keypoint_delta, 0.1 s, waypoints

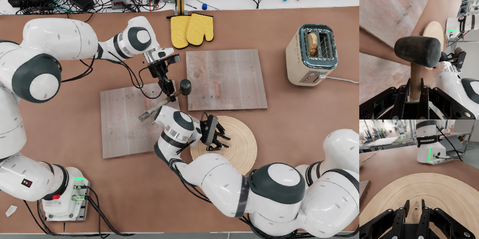R 182 990 262, 83 52 -22, -29 6 -96, 34. L -61 901 441, 38 60 -70, 37 -79 -48, 26. Camera 1034, -3 93 35, 100 3 0

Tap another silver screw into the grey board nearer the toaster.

R501500499501499507500500498 L502501502490520511509480487
